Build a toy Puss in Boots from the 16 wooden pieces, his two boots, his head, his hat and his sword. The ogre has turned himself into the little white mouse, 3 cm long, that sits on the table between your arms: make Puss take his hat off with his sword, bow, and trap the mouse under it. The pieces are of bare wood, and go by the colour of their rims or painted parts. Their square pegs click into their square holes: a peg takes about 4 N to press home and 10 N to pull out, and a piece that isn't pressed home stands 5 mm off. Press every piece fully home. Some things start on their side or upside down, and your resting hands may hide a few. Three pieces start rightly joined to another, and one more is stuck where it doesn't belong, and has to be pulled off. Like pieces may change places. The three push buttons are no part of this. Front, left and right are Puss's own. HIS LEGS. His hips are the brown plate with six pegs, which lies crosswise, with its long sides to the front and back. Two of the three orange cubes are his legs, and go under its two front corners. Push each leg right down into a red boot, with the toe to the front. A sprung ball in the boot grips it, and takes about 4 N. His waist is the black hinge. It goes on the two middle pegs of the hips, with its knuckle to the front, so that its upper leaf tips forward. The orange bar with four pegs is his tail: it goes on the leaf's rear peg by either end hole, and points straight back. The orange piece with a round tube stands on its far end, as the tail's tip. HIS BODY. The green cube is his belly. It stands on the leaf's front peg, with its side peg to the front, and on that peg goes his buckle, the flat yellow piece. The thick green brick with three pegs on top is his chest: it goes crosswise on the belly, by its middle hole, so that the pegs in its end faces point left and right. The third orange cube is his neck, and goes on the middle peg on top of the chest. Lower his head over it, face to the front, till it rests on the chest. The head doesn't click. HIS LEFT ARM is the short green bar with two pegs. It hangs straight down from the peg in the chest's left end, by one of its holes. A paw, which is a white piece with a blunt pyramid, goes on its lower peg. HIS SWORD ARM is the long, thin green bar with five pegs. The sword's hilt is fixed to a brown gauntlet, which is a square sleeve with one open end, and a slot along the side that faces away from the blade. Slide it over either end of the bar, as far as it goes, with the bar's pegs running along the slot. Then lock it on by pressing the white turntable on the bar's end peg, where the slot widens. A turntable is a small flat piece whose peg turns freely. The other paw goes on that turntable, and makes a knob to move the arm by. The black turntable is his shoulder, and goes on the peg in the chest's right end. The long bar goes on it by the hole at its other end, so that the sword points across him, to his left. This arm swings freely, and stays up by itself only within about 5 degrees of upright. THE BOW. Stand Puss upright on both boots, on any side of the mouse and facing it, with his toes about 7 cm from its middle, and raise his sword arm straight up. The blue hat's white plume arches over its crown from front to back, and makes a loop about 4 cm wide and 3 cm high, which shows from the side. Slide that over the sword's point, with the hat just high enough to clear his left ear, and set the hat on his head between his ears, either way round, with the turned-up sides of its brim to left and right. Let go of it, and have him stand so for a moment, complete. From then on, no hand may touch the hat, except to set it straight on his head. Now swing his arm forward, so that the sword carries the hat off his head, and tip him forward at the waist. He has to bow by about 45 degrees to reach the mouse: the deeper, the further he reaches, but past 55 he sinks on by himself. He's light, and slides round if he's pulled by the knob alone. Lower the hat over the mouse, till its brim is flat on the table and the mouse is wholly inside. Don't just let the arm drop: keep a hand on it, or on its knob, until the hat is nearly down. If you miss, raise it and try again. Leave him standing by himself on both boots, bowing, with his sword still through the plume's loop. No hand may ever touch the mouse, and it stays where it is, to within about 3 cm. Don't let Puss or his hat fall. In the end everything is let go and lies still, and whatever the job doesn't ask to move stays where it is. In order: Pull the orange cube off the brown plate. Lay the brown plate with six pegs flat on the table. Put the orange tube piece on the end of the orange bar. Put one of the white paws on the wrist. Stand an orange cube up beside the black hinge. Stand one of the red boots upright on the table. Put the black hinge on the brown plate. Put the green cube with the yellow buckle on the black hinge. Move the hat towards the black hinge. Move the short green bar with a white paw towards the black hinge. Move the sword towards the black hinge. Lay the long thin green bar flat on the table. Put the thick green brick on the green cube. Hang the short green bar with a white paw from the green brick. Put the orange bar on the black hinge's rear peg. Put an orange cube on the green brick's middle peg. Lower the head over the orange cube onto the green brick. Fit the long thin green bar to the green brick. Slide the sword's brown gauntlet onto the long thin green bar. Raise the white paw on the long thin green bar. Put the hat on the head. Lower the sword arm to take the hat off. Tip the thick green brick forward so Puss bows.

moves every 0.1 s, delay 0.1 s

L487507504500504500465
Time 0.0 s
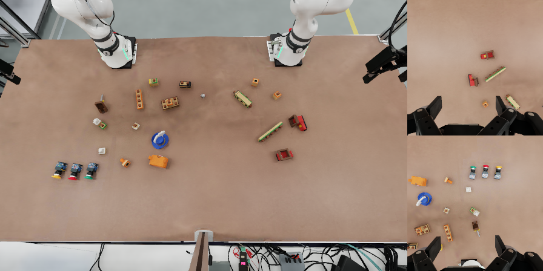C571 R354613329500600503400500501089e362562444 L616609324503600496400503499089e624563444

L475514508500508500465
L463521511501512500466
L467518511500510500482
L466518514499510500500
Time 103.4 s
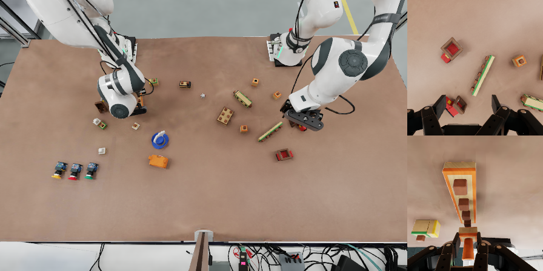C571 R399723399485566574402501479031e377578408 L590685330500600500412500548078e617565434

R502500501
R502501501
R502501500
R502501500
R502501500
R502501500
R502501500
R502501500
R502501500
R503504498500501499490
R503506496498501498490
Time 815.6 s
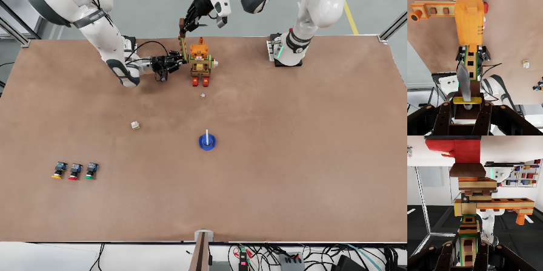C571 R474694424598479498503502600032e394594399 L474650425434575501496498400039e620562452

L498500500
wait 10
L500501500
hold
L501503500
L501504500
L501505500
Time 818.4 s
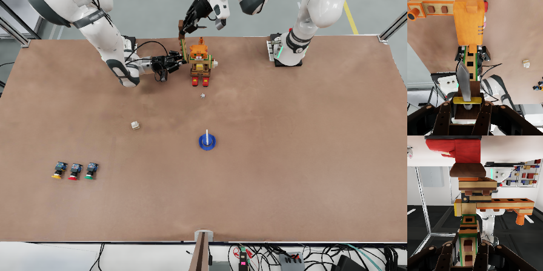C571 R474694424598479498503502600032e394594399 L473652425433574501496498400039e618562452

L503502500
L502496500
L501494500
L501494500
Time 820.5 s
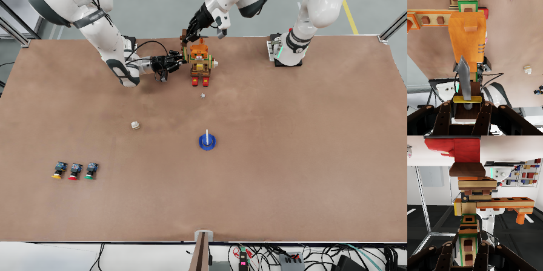C571 R474694424598478498503502600032e394594399 L474663425433574500496496400039e612563452

R499502500 L498512500
R499502500 L498513500
R499502500 L498512500
R499502500 L498512500
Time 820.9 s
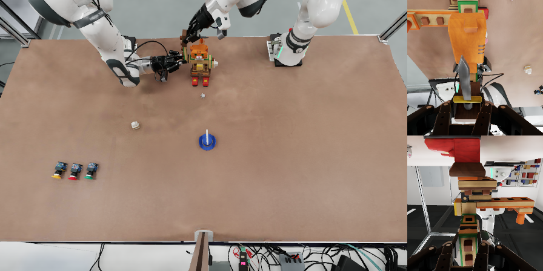C571 R474694424598478498503502600032e394594399 L474664425432574500496497400039e612563452

R499502500 L498511500
R499502500 L498511500
R499502500 L498510500
R499502500 L498510500
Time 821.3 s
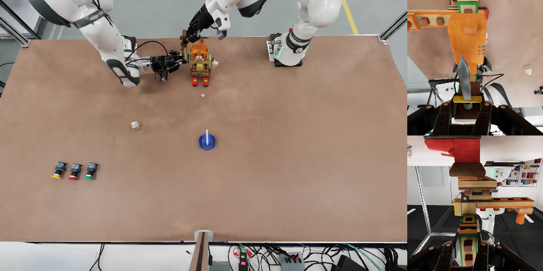C571 R474694424598478498503502600032e394594399 L474664425433574500496497400039e611563452

R499502500 L498509500
R499502500 L498507500
L498504500
hold
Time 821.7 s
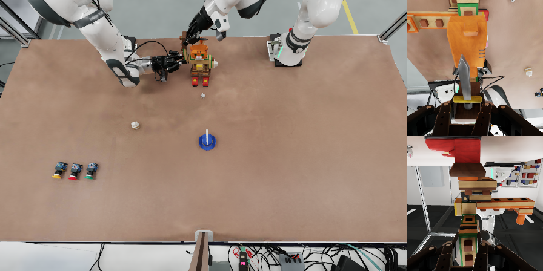C571 R474694424598479497503502600032e394594399 L474666425433575500496497400039e610563452

hold
hold
R500501500500500500514 L500502500
R500501500500500500515 L500503500
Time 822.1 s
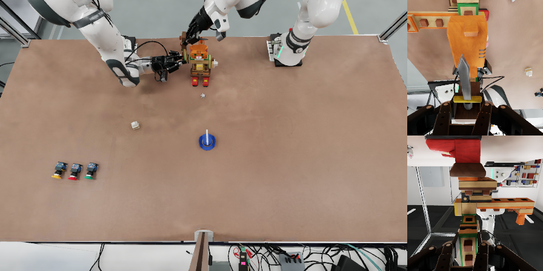C571 R474694424598479497503502600032e394594399 L474666425433575500496497400039e610564452

R494502500500500500514 L500503500
R489502500500500500508 L500503500
R476501502 L501503499
R465500505 L501503498
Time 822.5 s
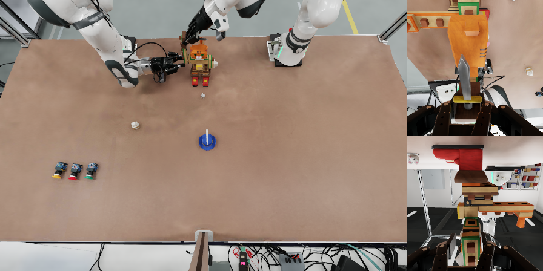C571 R471698423598482498503502600046e393595397 L474666425433574500496497400039e609564452

R463499504500500497500 L501503498
R461497494499500500508 L501503498
R462496487499500504508 L501503499
R462494481498499508508 L501503499
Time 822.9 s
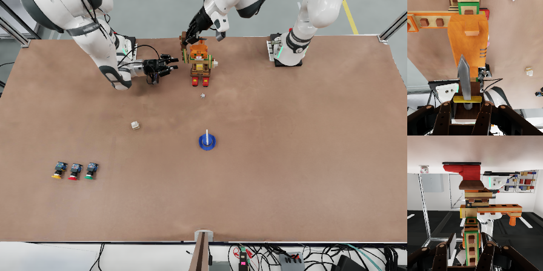C571 R459702422599486498502502600054e389596395 L474666425433574500496497400039e609564452

R464492476497497510500 L501503499
R467486472497496510500e465448535 L501503499
R469482468497495510500e465446541 L501503499
R480479477498496506500 L501503499
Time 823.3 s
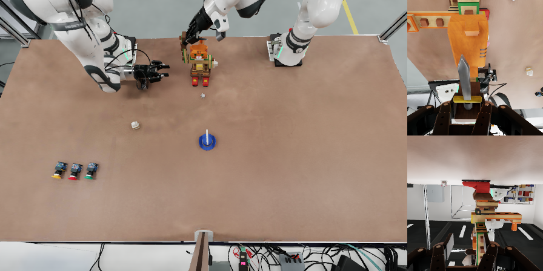C571 R447707413600499500500505600054e382590397 L474666425433574500496497400039e609564452

R480480476498497506500 L501503499
R480483477498496506500 L501503499
R476487474498495508500 L501503499
R482486478499496506500 L501503499
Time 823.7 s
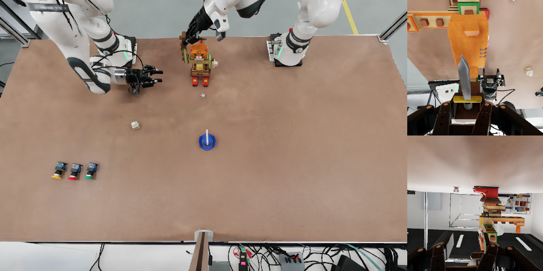C571 R439707405600509502497507600054e376582403 L474666425433574500496497400039e609564452

R482486473498496506500 L501503499
R482487471498495506500 L501503499
R479489467498494507500 L501503499
R485487473499495505500 L501503499
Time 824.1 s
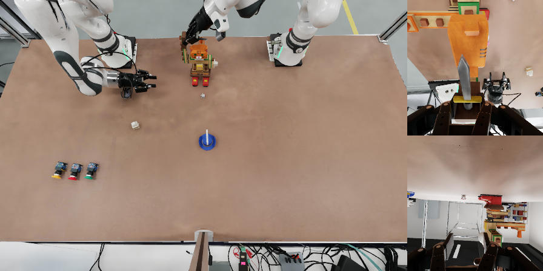C571 R431709397598518504494508600054e372578407 L474666425433574500496497400039e609564452

R485488471499496505500 L501503499
R484489470499495506500 L501503499
R480491467498494508500 L501503499
R486489472499495505500 L501503499
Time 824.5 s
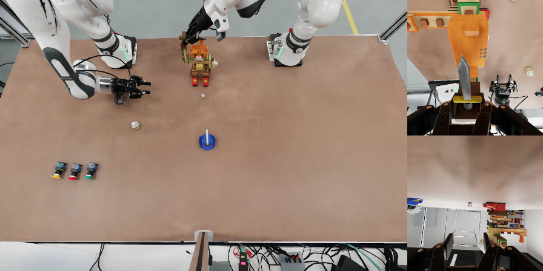C571 R423711388596526507491508599054e370576409 L474666425433574500496497400039e609564452

R486488470499495506500 L501503499
R485489470499494506500 L501503499
R481491466499494508500 L501503499
R487489472499495505500 L501503499
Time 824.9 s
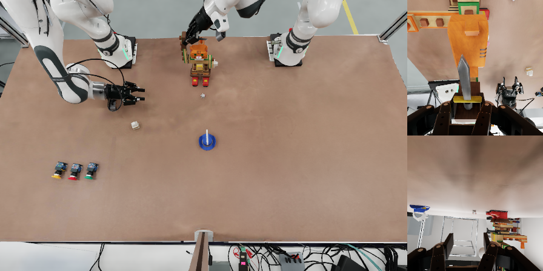C571 R416712379593535510487509599054e368576410 L474666425433574500496497400039e609564452

R486490470499495506500 L501503499
R485491469499494507500 L501503499
R482494465499493508500 L501503499
R488492472500494506500 L501503499
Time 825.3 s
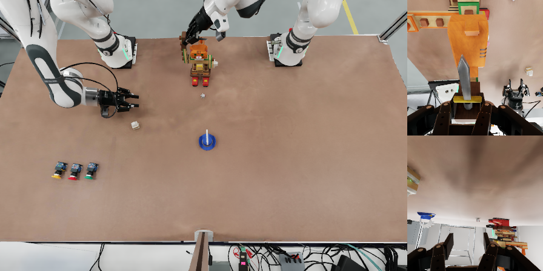C571 R409713369589543512483509598054e367575410 L474666425433574500496497400039e609564452

R488494470500494506500 L501503499
R486498470501493507500 L501503499
R483502465501492509500 L501503499
R489502471501493506500 L501503499
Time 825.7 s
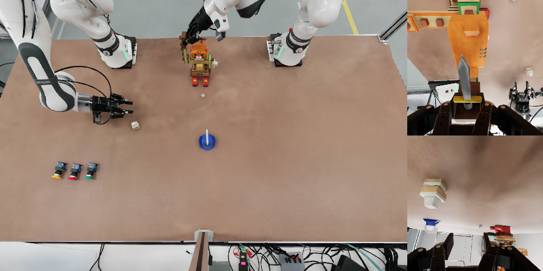C571 R402713360585551514478509597054e367576409 L474666425433574500496497400039e609564452

R489504469501493507500 L501503499
R488506471502492508500 L501503499
R488506470502492509500 L501503499
R490504471502492508500 L501503499
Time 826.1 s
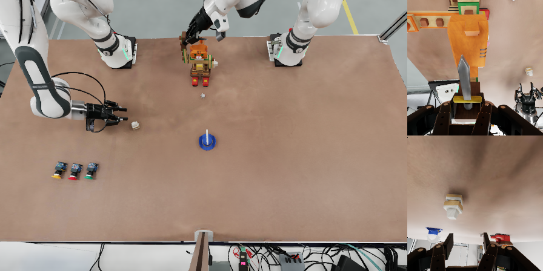C571 R395715351579559517473508596054e368578406 L474666425433574500496497400039e609564452

R497502479502493505500 L501503499
R500503483502493505500 L501503499
R503504487503493506500 L501503499
R503504488503493506500 L501503499
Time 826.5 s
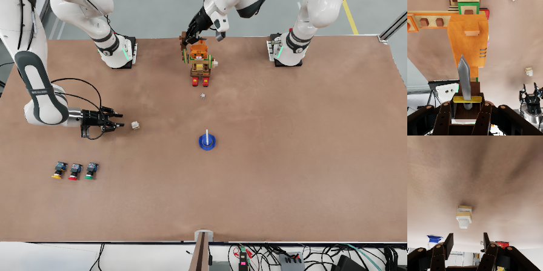C571 R391717346574564520469506595054e368581403 L474666425433574500496497400039e609564452

R505503488502493506500 L501503499
R507502489502494505500 L501503499
R508501490502494505500 L501503499
R508501491502494505500 L501503499
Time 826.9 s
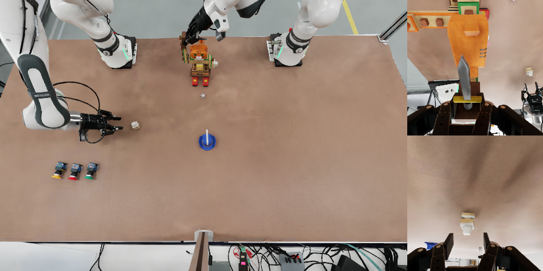C571 R390719342570568523466504594054e369582401 L474666425433574500496497400039e609564452

R507501492502494505500 L501503499
R508500493502495504500 L501503499
R509499496503496503500 L501503499
R510498498503496502500 L501503499
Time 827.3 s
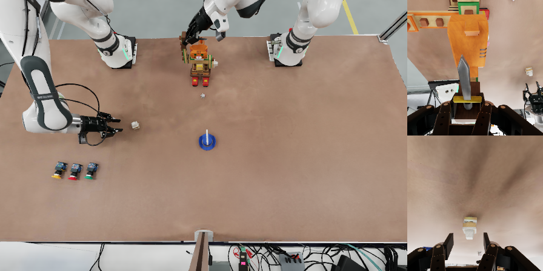C571 R389720340567570524463503593054e370583400 L474666425433574500496497400039e609564452

R510497499502496501500 L501503499
R511496500502497501500 L501503499
R511496500502497500500 L501503499
R510496500502497500500 L501503499
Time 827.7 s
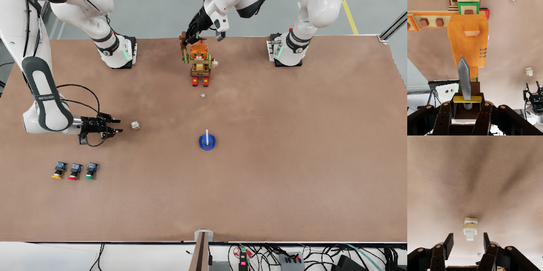C571 R389720340566571525462502593054e371584400 L474666425433574500496497400039e609564452

R508496501502498500500 L501503499
R504497501 L501503499
R500498501 L501503499
R498499501 L501502499
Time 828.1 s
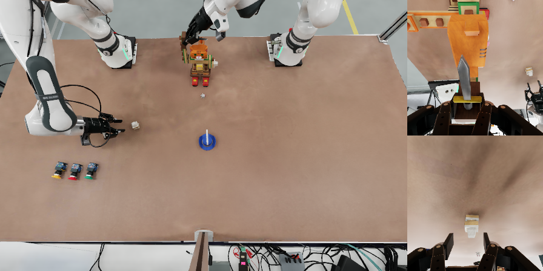C571 R392719340565571528460500592054e372584400 L474666425433574500496497400039e609564452

L501503499
L501503499
L501502499
L501502499
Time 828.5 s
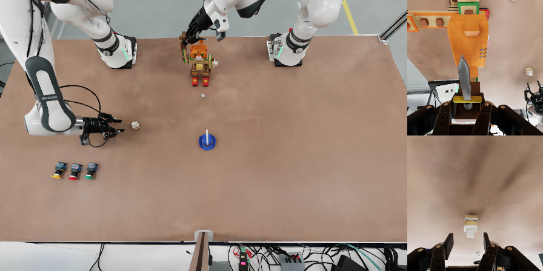C571 R391720340565571528461500592054e373585399 L474666425433574500496497400039e609564452

L501502499
R511510505500500498500 L501503499
R521520510 L501502499
R525524511500500497500 L501502499
R527527511499501497500 L501502499
R524527508498502498500 L501502499
R519522505497502499500 L501502499
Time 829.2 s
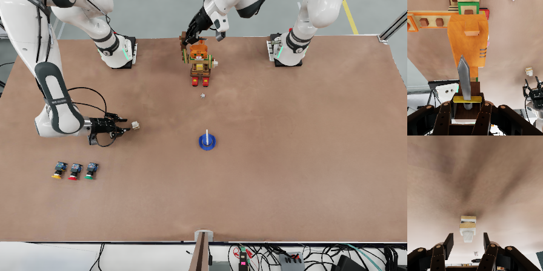C571 R398726344566568531459498591054e374587397 L474666425433574500496497400039e609564452

R515516504497502500500 L501502499
R511511502496502500500 L501502499
R509507500496502500500 L501502499
R508505500496502500500 L501502499
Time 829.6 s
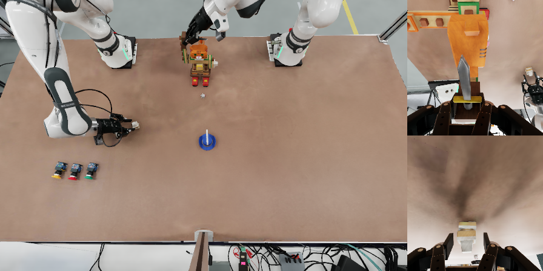C571 R401729345566568532459497591054e376589396 L474666425433574500496497400039e609564452

R507505500496503500500 L501502499
R506505500496503500500 L501502499
R505505500496503500500 L501502499
R505504501496502500460 L501502499
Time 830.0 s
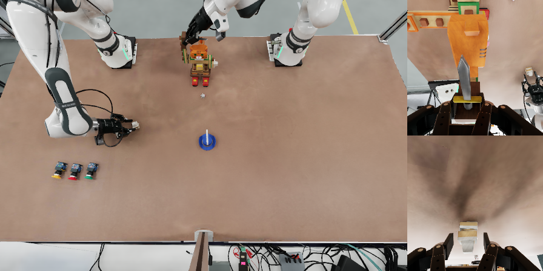C571 R401729345566568532459497591054e376589396 L474666425433574500496497400039e609564452

R505504501496502500460 L501502499
R504503502497502500460 L501502499
R503500502498501500465 L501502499
R502500502499501500469 L501502499
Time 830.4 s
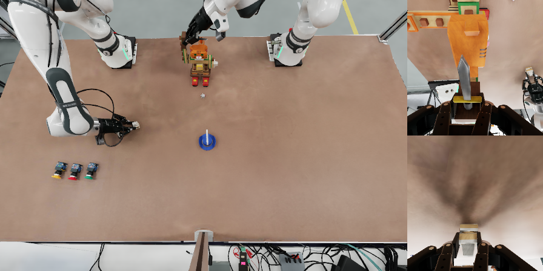C571 R402730345567568529461500592032e376589396 L474666425433574500496497400039e609564452

R502500502499500500469 L501502499
R502500502500500500469 L501502499
R502500502 L501502499
L501502499
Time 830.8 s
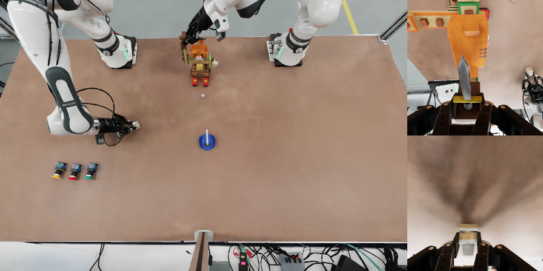C571 R402730345567569528461501592032e376588396 L474666425433574500496497400039e609564452

L501502499
L501502499
R499494501 L501502499
R499488501 L501502499
R499464501 L501502499
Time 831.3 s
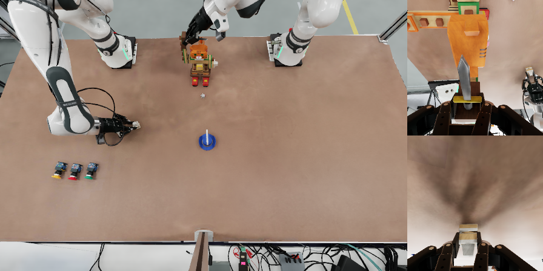C571 R403730345567569528461501592032e376587397 L474666425433574500496497400039e609564452

R498440500 L501502499
R497443498 L501502499
R495452500 L501502499
R494469503 L501502499
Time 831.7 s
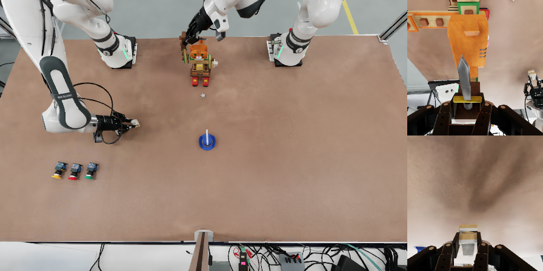C571 R404719344567569526461503592032e375583402 L474666425433574500496497400039e609564452

R493484505503499500490 L501502499
R492492504504499501490 L501502499
R492494502503499501490 L501502499
R494494499 L501502499
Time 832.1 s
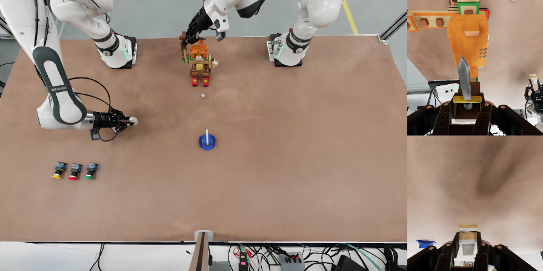C571 R403717346567569527461502592032e374580405 L474666425433574500496497400039e609564452

R497494497 L501502499
R499495496 L501502499
R501496496 L501502499
R501497497 L501502499
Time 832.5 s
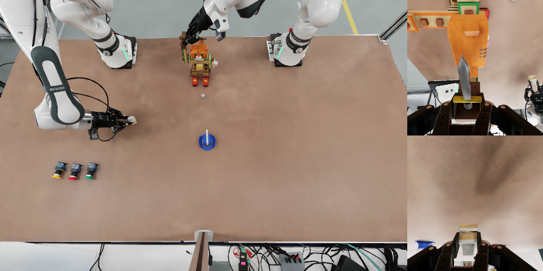C571 R402716345567569528461500592032e374580405 L474666425433574500496497400039e609564452

L501502499
L501502499
L501502499
L501502499
R503491506498494495490 L501502499
R507481511495487491490 L501502499
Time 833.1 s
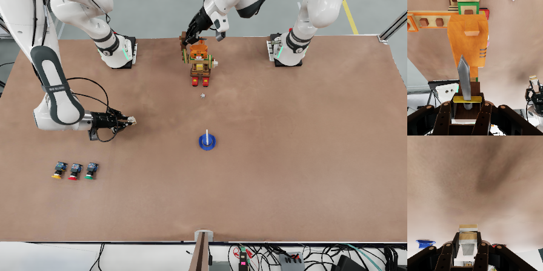C571 R403715346567568529460500592032e374579405 L474666425433574500496497400039e609564452

R512475517491482486490 L501502499
R515472521489481484490 L501502499
R518473527488481482490 L501502499
R520475532488481481490 L501502499
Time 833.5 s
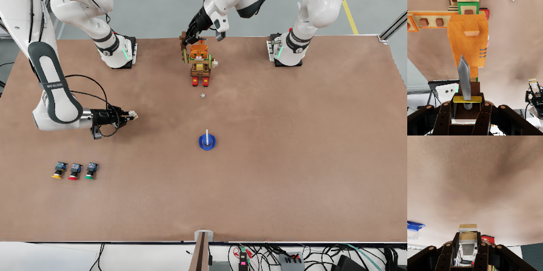C571 R407707351570561537445514582032e373578407 L474666425433574500496497400039e609564452

R523478537488482481490 L501502499
R524479539487482480490 L501502499
R517485529490488485490 L501502499
R517485530490489485490 L501502499
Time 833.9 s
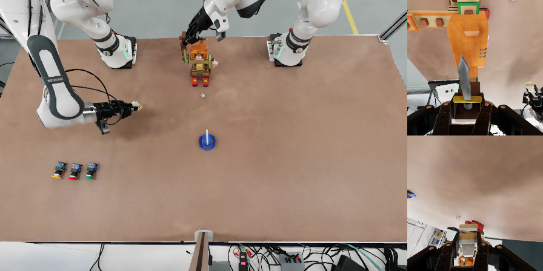C571 R414701361572552545435532569032e373576410 L474666425433574500496497400039e609564452

R519484531489489483490 L501502499
R516487526491491486490 L501502499
R519486528490491484490 L501502499
R522484530489491482490 L501502499
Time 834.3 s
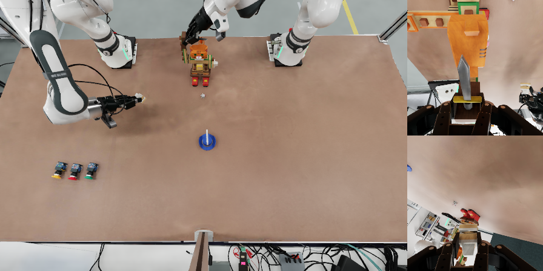C571 R418697369573546550432545558032e372574413 L474666425433574500496497400039e609564452

R518486524491493485490 L501502499
R521485526490494483490 L501502499
R524483528489494481490 L501502499
R522486523491496483490 L501502499
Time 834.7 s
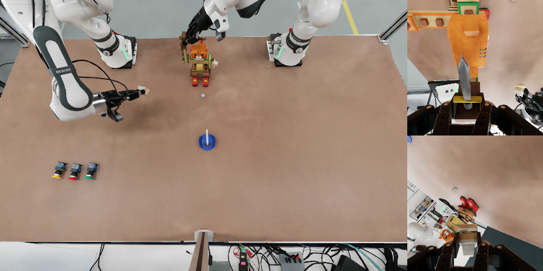C571 R423693378574540555434559546032e372573415 L474666425433574500496497400039e609564452

R524485526490496482490 L501502499
R527484528489495480490 L501502499
R523487522491497483490 L501502499
R526486525490497481490 L501502499
